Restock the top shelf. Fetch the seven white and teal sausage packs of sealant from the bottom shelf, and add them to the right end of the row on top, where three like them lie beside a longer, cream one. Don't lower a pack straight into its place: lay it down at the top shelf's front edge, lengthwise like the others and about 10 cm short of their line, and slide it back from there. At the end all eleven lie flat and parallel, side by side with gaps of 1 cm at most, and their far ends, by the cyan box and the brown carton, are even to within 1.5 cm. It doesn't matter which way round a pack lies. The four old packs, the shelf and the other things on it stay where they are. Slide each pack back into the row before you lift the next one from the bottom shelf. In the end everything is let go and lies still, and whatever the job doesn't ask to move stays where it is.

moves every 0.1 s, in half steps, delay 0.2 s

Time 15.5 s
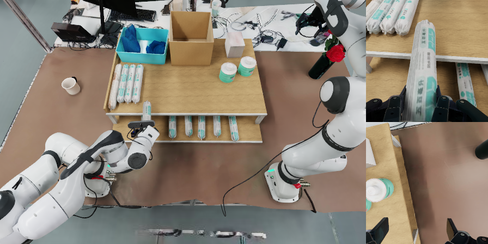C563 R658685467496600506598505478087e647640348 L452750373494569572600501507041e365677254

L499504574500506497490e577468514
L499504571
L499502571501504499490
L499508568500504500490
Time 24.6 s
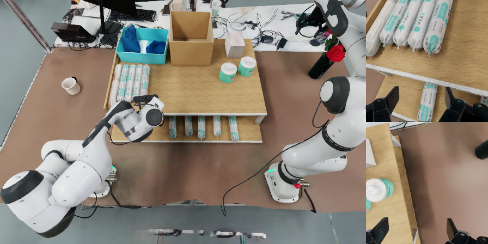C563 R658685467496600506598505478087e647640348 L446747390470580552595519526071e395662265

L500508428507494493500e432534469
L500510431509494492500e431532473
L498520432509494492500
L497532436509494495500
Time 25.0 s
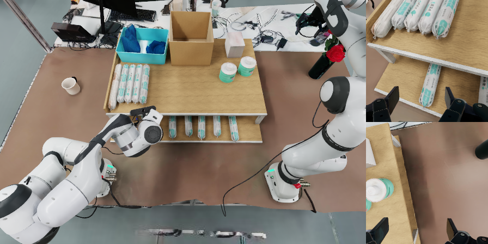C563 R658685467496600506598505478087e647640348 L446748376470578555594513532071e382670257

L493550453509494498500
L492560464509496498500
L491570484507498499500
L495574494506500500500
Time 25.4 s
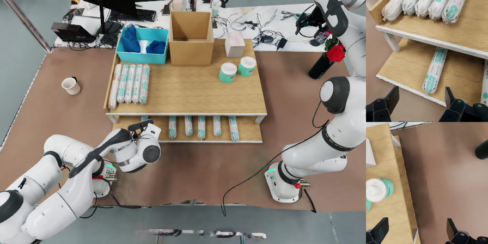C563 R658685467496600506598505478087e647640348 L444755364470575559592508537071e372675254

L494574500504500502500
L497566503
L497558503503502500500
L499534501e513510494
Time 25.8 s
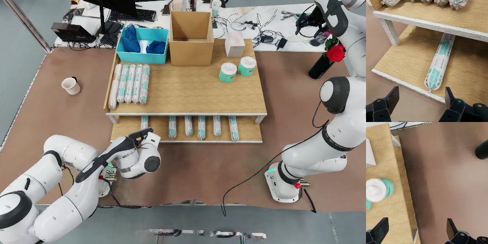C563 R658685467496600506598505478087e647640348 L442769363469572562592507538071e375676253

L500530500e513514494
L500532500501500499500
L499538501
L501524501
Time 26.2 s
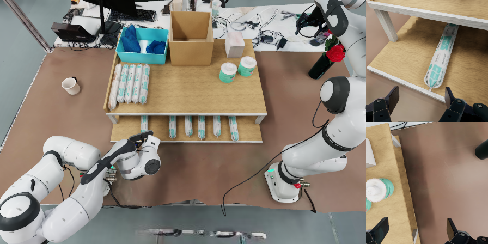C563 R658685467496600506598505478087e647640348 L441776364469571563592507538071e379677253

L503518497
L503518497500502500500
L501520499
L501520499
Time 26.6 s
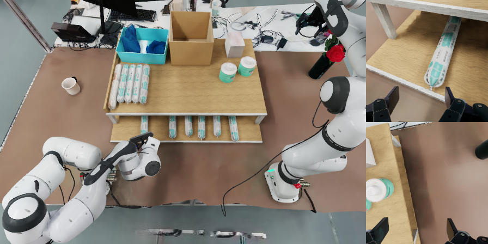C563 R658685467496600506598505478087e647640348 L440780364468570564592506538071e382678252

L501518499
L501520499e510512494
L503516500e509514492
L504510499
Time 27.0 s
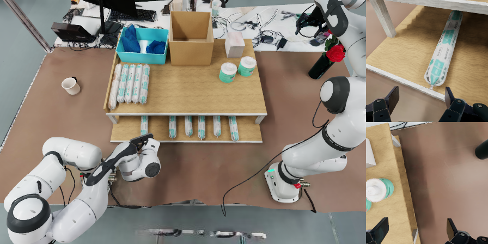C563 R658685467496600506598505478087e647640348 L440784364468569565592506538071e383679252

L506504498
L504502496
L503502497
L503502497
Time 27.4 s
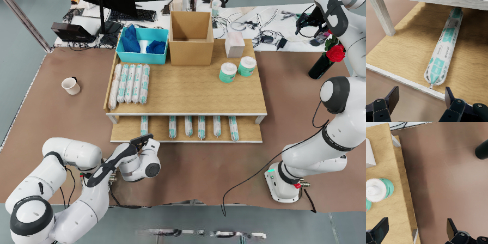C563 R658685467496600506598505478087e647640348 L440785365469569565592506538071e384681251

L503502497
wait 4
L499508525501504501500
L497516548501508501500
L495524569500510500500
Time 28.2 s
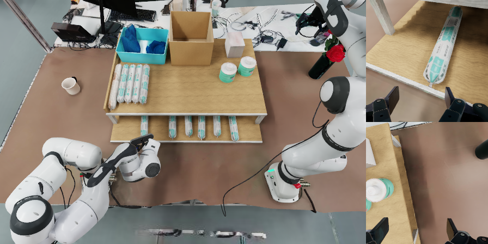C563 R658685467496600506598505478087e647640348 L440785365469570565593506537071e386680251

L497524569499512499500
L496524568500512500500
L496524568501512499500e591508526
L497524569500512500500
